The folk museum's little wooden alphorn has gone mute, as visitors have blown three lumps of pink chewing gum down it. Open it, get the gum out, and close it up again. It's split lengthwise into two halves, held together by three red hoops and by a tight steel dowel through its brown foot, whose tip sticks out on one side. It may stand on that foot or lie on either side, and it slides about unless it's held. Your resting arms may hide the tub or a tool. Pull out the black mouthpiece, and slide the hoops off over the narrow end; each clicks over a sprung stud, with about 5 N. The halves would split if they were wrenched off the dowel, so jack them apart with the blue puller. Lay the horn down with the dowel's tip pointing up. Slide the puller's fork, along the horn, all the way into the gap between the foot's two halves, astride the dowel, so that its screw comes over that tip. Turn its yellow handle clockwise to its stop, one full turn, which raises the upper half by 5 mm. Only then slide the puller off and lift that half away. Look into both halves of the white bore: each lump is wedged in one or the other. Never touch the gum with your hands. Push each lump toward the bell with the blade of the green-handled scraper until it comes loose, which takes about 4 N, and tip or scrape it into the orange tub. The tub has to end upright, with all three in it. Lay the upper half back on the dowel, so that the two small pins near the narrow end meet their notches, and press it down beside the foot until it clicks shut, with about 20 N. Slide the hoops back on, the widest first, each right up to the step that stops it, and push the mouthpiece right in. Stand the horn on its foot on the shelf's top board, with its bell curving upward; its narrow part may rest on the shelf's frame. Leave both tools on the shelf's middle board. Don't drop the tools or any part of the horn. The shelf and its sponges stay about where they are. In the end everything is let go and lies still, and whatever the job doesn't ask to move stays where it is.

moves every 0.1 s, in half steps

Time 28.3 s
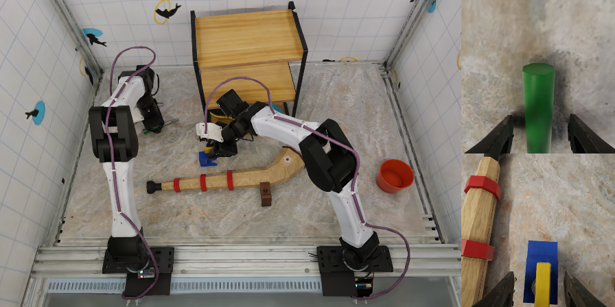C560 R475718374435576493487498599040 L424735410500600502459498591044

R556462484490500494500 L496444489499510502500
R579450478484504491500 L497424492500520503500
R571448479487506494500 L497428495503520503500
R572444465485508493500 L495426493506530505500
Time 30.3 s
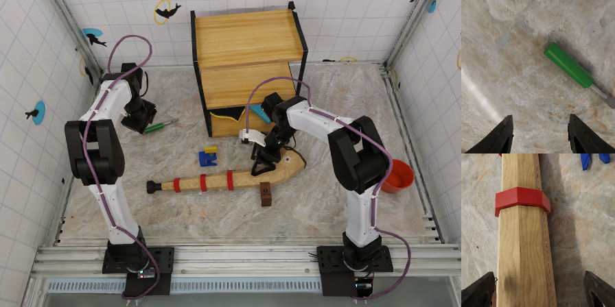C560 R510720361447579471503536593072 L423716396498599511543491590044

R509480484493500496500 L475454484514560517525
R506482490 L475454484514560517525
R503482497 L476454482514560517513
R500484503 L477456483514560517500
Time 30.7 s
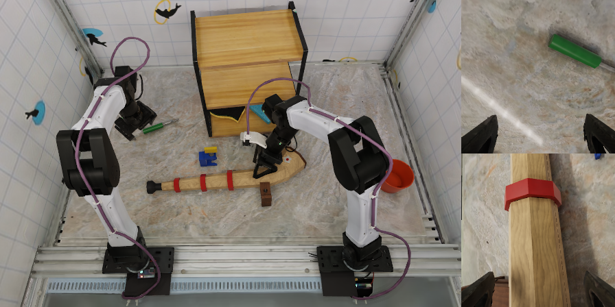C560 R512719358449579466504541591072 L421712391497599515568491572069

R498484506 L479456485515560516500
R498488506 L482458484515560516500
R499490504 L485458484515560516500
R500494503 L487458484517560514500
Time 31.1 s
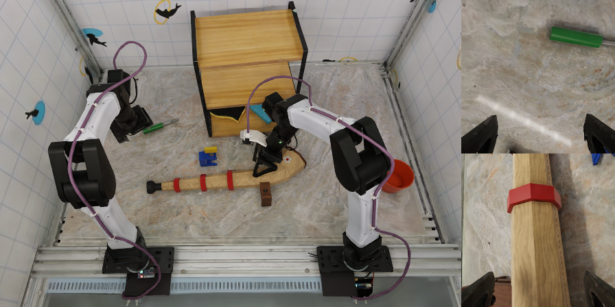C560 R511718359448579468503540592072 L419708386496598520585493551069

L490460484517560514500
L490460481516560512500
L493460484516562512500
L495462485518560510500
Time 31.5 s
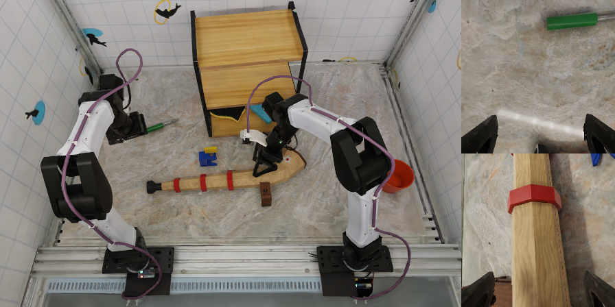C560 R511717359448579468503540592072 L418705381497597524596496527069

L500468494515548507500
L501470496515542507500
L501472498513538506500
L500474494513536506500
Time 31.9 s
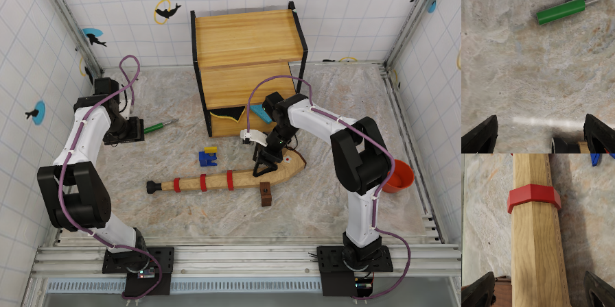C560 R512717359448579468504540592072 L417704378499596527600499509069

L500472497515532505500
L500472497513528503500
L500472497514524502500
L498474499514520502500
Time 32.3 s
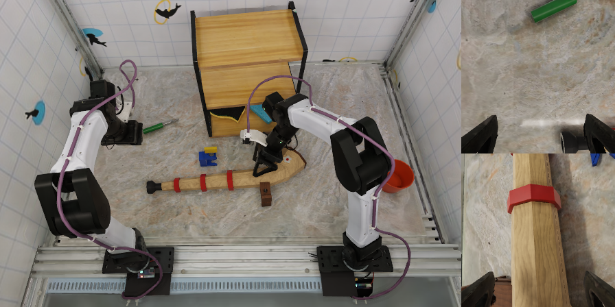C560 R512717359448579468504540592072 L417702376500596529600501498069

L499476502513516500500
L501478508513512500500
L502478513510508501500
L502480513510506501500
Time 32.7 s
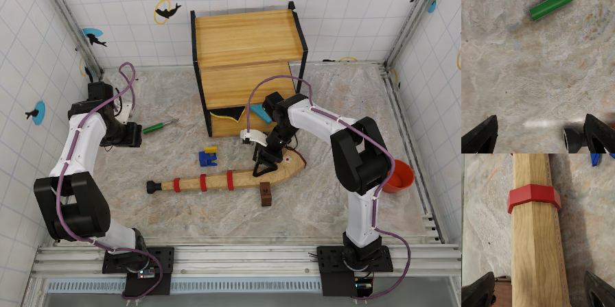C560 R512717359448579468504540592072 L417702375500596529600501495069

L502480513511506499500
L501480511510506498500
L501482508508504499500
L499490507
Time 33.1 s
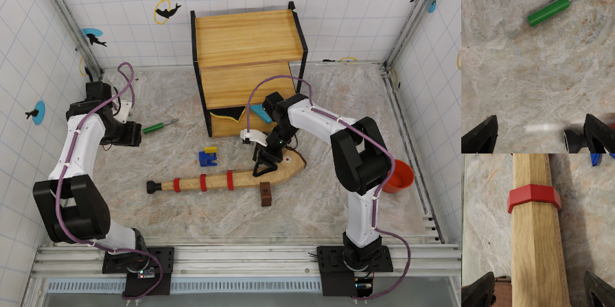C560 R512717359448579468504540592072 L417700376502595533600501493069

L499492507
L499494504
L499496504
L499496504
L499496504
L499496504
L500496503
hold
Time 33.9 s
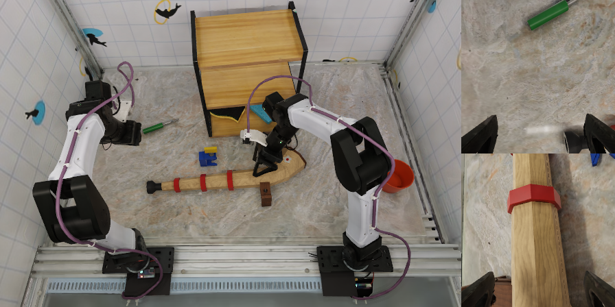C560 R512717359448579468504540592072 L417700376502594534600501492069

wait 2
R492512493493498502500
R486522485486496504500
R478538476475492505500
R472554465462490504500
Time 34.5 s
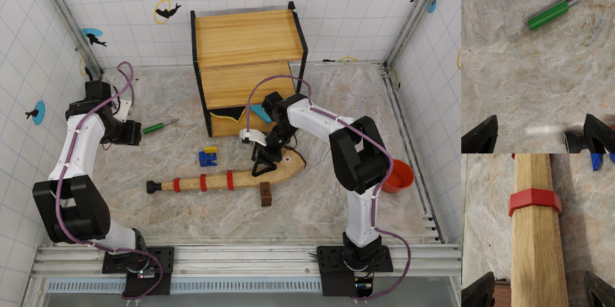C560 R510718359447577466501542591072 L417699376502594534600501492069

R473562458452490501500
R479558451446492496500
R482542456451494495500
R484532463459498496500
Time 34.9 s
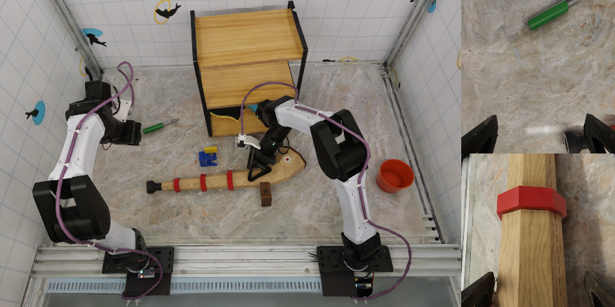C560 R507725357448570451499557582072 L417699376502594534600501492069

R491524471467500498500
R495522475474500496500
R498522477479500497500
R498522480481500497500
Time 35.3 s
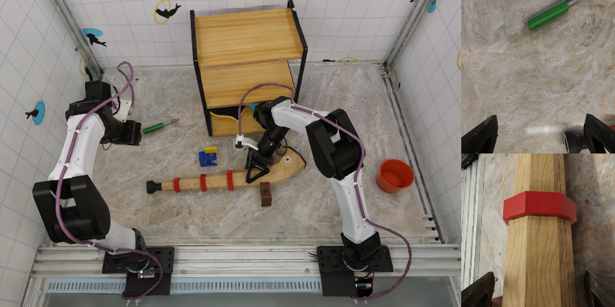C560 R506725355448567447498561579072 L417699376502594534600501492069

R500524482484500497500
R500524482483500496500
R500522484485500495493
R500510487490500497493
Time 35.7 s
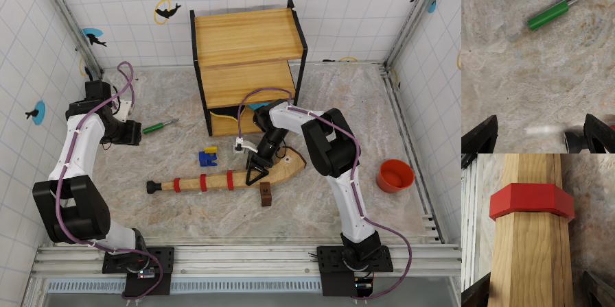C560 R506729354449565443499565576067 L417699376502594534600501492069

R501498490
R501494496
R501496496
hold
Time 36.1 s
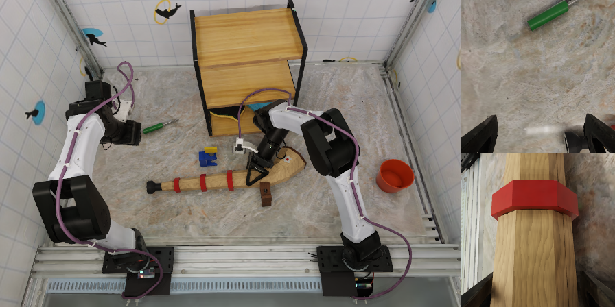C560 R506729353449564442500567574065 L417699376502594534600501492069

R500498500500500500476 L506496490501514498500
R502498501502500501476 L514494480502530494500
R500500503503500500487 L524490466505546491500
R500502503503500500488 L527490450506556490500
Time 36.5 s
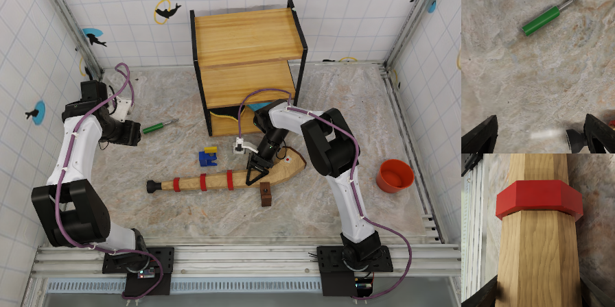C560 R506728353449563441499568573054 L418696376506592538598501482069

R501492493503500500488 L533498436503560487500
R502480486503500500488 L540508426500564487500
R504466477507500501490 L544516424499566486500
R505450470511498502490 L546518421500566484500
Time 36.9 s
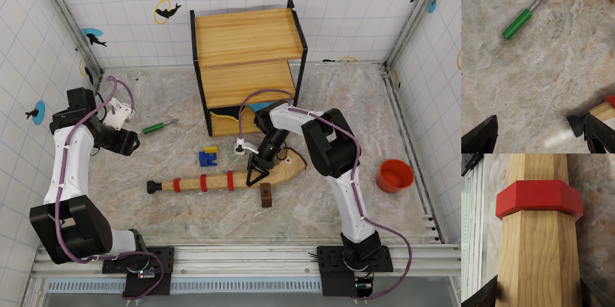C560 R507728351449563442500568574054 L420693369519590540591500458069

R505440478526496504490 L549516421502566483500
R505434491539496510490 L551516422503566481500
R505432507549496516490 L554516422504568480500
R503432521554496520490 L555516421505566478500
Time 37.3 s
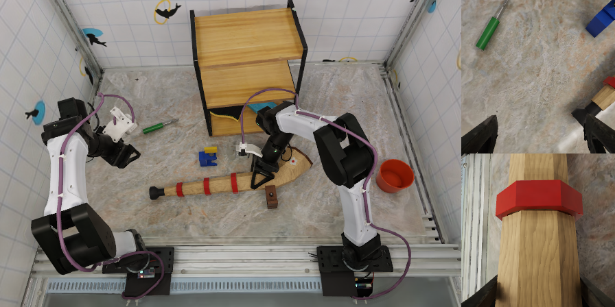C560 R510723349452572450497556583054 L423693361532587538576500435069

R499434528557496523490 L558516420505566478500
R500438531559494524490 L559514419507566477500
R500440531560492525490 L561514420508564475500
R497440534563492525490 L562516421509562474500
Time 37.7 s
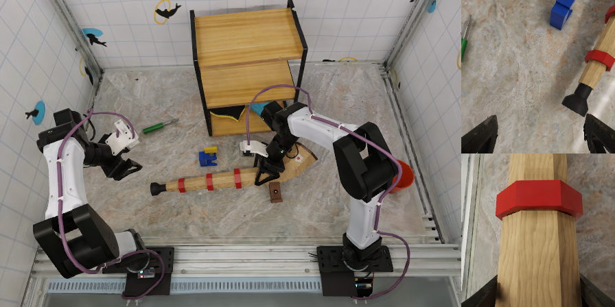C560 R512718350450580466493535593054 L428694354546583532555502416069

R496440539566490528490 L564516423509562471500
R495440540567490529490 L564516426510560469500
R492440543569490527490 L557516433505550470500
R492438549570490529490 L552516439499540470500
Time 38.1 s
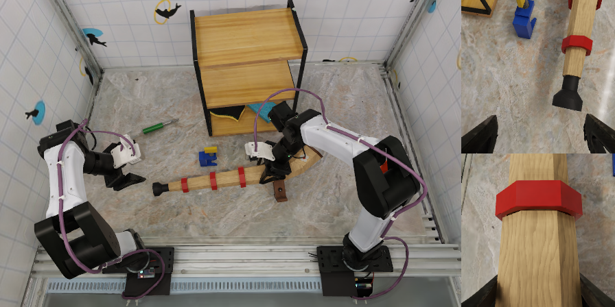C560 R515714351448583482487513598054 L432696347557578526532508405069

R490438555573492528490 L543512453494526474500
R490436557575492530490 L537510460488514477500
R490436560576492528490 L531508466487508478500
R488434563577492530490 L529508467484506479500
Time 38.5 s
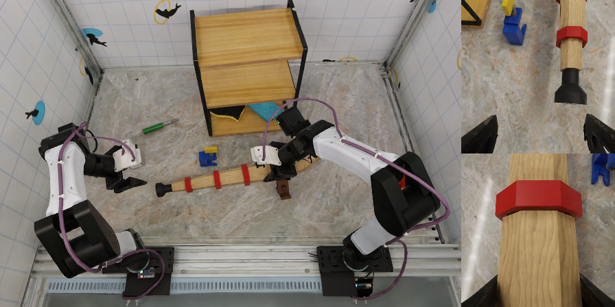C560 R518713353444583499483490598054 L434696346560576524525510404069

R487432568580492529490 L529508467484504479500
R485430569583492529490 L529508467484504479500
R487426570585492530490 L523506473484502481500
R487422573586492529490 L516500482488500487500
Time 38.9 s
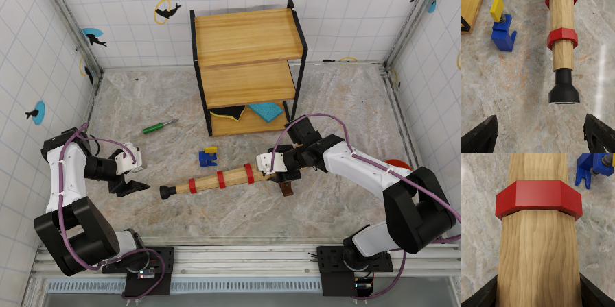C560 R520714355441579515479467592054 L436697343566573519523504403069

R487422570586494529490 L509498489492500493500
R485422569583494529490 L505498491
R482418564572496527490 L501500496
R482418561563498525490
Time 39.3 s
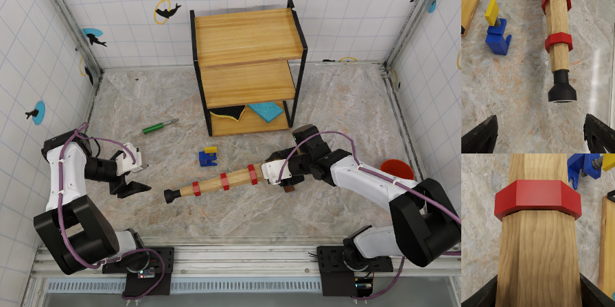C560 R522715357437573527476449583054 L438697342568572517523501403069

R483422557554500523490
R487426549550500522490
R487428546547502522490
R487426546543502521490
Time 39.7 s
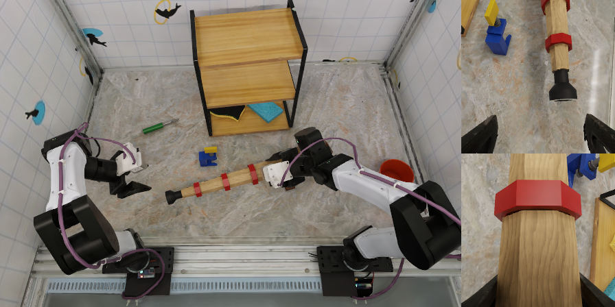C560 R522715357436570531476443579054 L438697341568572517523501403069

R485426545540504521490
R484426547537504521490
R484426547537504521490
R484426547536504520490
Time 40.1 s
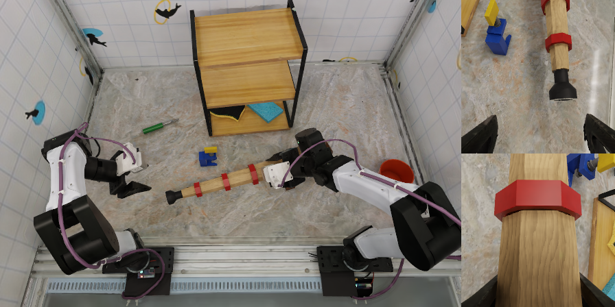C560 R523715357436570532476442578054 L438697341568572517523501403069

R482426545536504520490
R482426543534502521490
R480434538531502519490
R481448534524500515490
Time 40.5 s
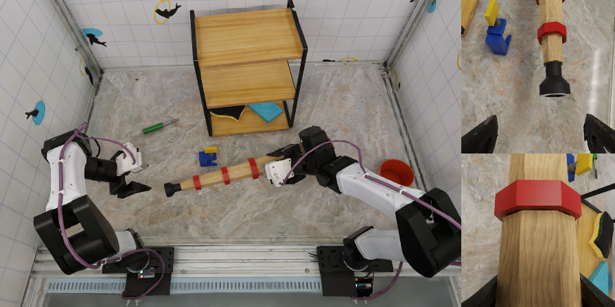C560 R522710360434564539479435573054 L438697341568572517523501403069

R482462527518500513490
R486470522515500510490
R488476516511500509490
R491482513508500507490
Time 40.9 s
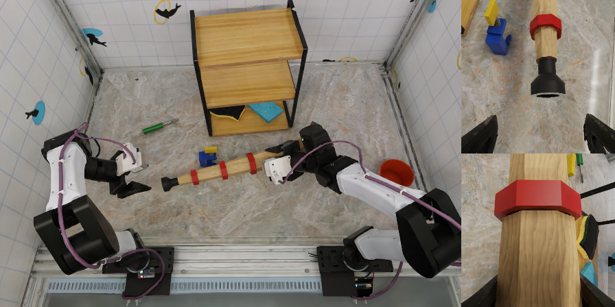C560 R521707362432560542481430569054 L438697341568572517523501403069

R493490508505500504490
R496494505
hold
hold
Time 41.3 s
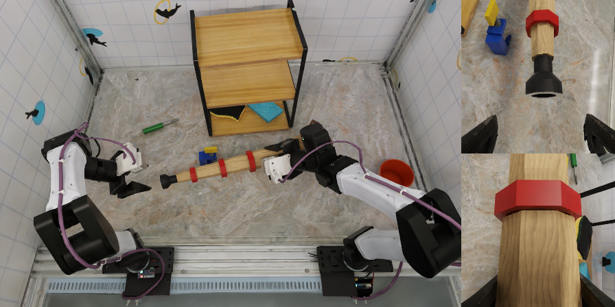C560 R521706363431558543483428568054 L438697341568572517523501403069

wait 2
L508512507500498500500
L517522514500494500500
L531536519500494500500
L541540522500494500500
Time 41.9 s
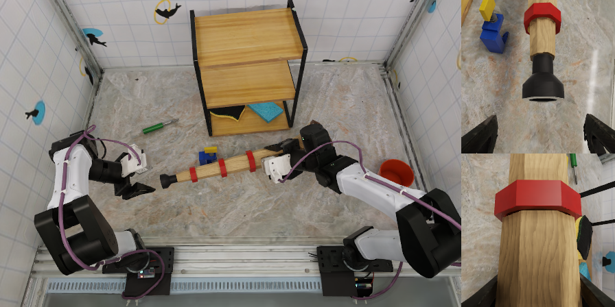C560 R521706363431558543483428568054 L439700342567572516524498403069

L546538521501496498500
L544534519503496497500
L535522514503498497500
L528512513504498495500
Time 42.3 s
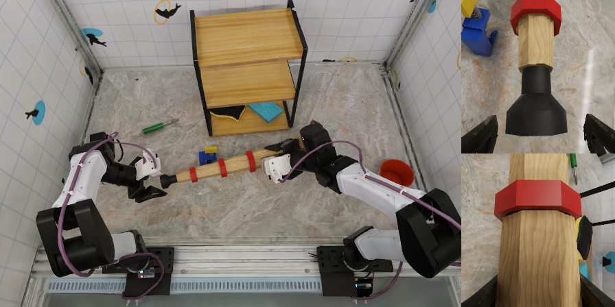C560 R521706363431558543483428568054 L446708342567573512523495403069

L518500513507498495500
L514496512507498495500
L511492509507498495500
L512492508507500495500
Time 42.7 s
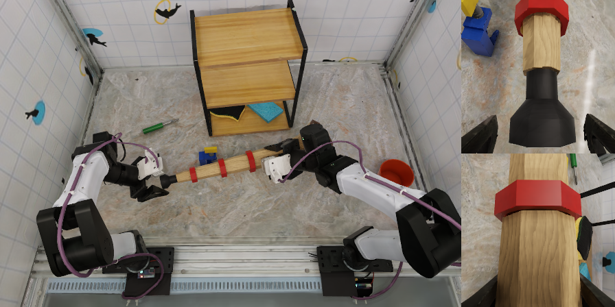C560 R521706363431558543483428568054 L447709343567573513525495403069

L510492506507500495500
L512492505507500495500
L509490505507500495482
L507492504504500495482
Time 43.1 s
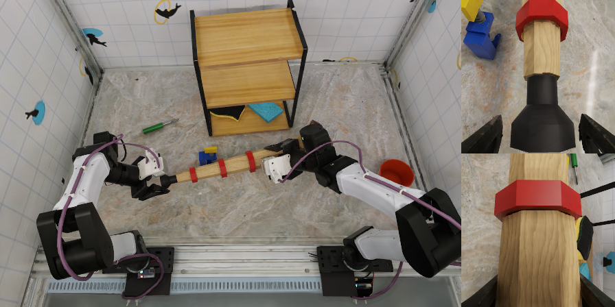C560 R521706363431558543483429568054 L448708343567573515525497403057

L505496504503500497491
L504498501
hold
hold
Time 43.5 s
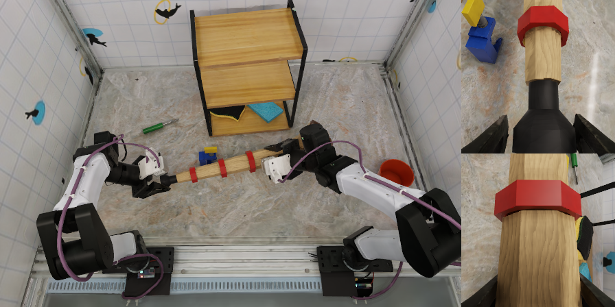C560 R521706363431558543483429568054 L448708344568572515525497403052

L498500499500500500480
L498500499500500500480
L498500499500500500490
L498500499500500500493
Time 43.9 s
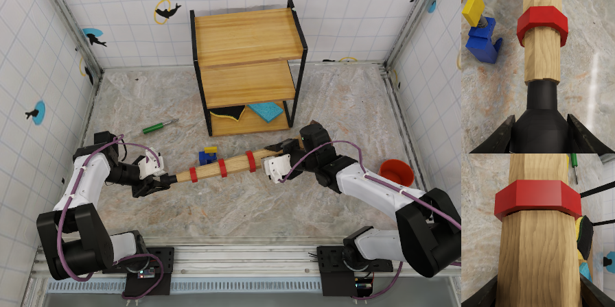C560 R521706363431558543483429568054 L448708344568572515525497403040

L498500499500500500493
L498500499500500500493
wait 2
R502500501 L497502497499502502490
R503502503500502500490 L495504496
R507504504500504497490 L491504495499502504490
R510506506500506497490 L487506494498502506490
